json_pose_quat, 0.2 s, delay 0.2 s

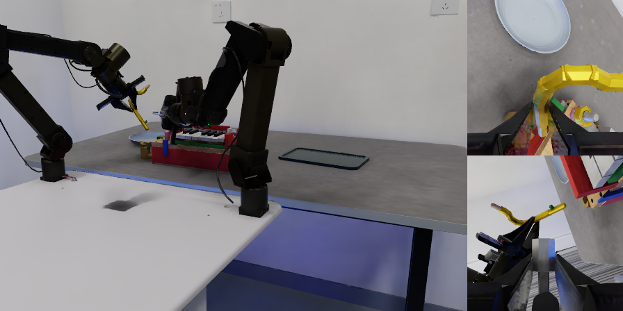R 193 55 177, 51 85 -15, -31 1 -95, 20. L 282 233 172, 69 0 -72, 54 -67 51, 13. Camera -817 -631 371, 88 40 -26, 41 -91 -1
{"right": {"position": [0.193, 0.055, 0.177], "rotation": [0.644, -0.698, 0.299, -0.087], "gripper": 0.020}, "left": {"position": [0.282, 0.233, 0.172], "rotation": [0.153, 0.848, 0.378, 0.338], "gripper": 0.013}}

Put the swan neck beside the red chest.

{"right": {"position": [0.192, 0.055, 0.177], "rotation": [0.645, -0.698, 0.299, -0.087], "gripper": 0.009}, "left": {"position": [0.282, 0.218, 0.181], "rotation": [0.120, 0.874, 0.236, 0.407], "gripper": 0.000}}
